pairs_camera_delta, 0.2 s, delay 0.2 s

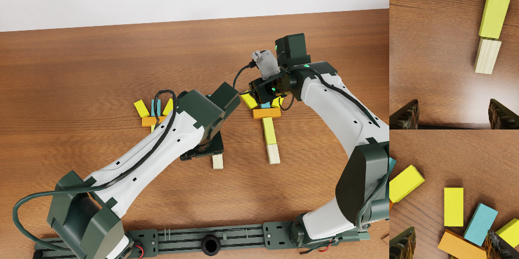R 192 -121 756, -22 -6 97, 88 -44 17, 57. L 14 56 674, 2 35 94, 98 -17 4, 58. Camera 787, -1 -33 -94

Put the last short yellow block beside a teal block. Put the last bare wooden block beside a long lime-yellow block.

R: position x=+86 y=+70 z=-58 rotation rx=-9.6 ry=+11.3 rz=+11.9 grip=+1 | L: position x=-144 y=-2 z=-9 rotation rx=+2.7 ry=-8.7 rz=-22.5 grip=+1
